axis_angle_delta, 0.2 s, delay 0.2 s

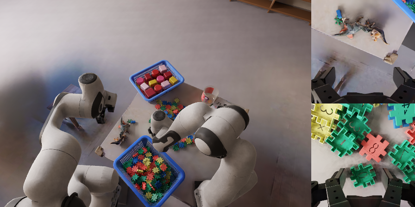R 321 12 18, -1 0 -100, -47 -88 0, 54. L 333 306 309, 2 2 -100, -100 4 -2, 85. Camera -119 24 1217, 51 1 -86, 4 -100 1

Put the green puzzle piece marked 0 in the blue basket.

right position: -0.1 -0.1 1.0; rotation: -0.84 -0.55 0.00 0.4; gripper: 0.0
